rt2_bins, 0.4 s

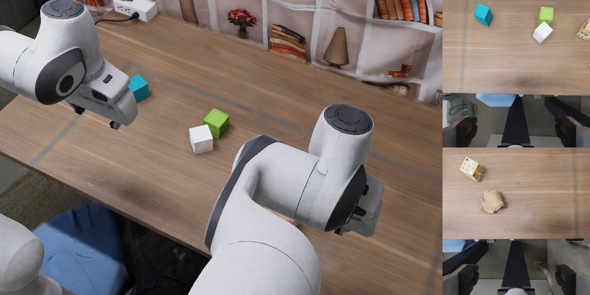R 328 -255 303, 0 0 -100, -2 -100 0, 78. L 339 246 314, 3 1 -100, 1 -100 -1, 78. Camera -160 -302 1110, 54 27 -79, 46 -89 0

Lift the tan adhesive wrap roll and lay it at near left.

0 128 125 127 142 125 126 0 143 84 117 134 128 135 0
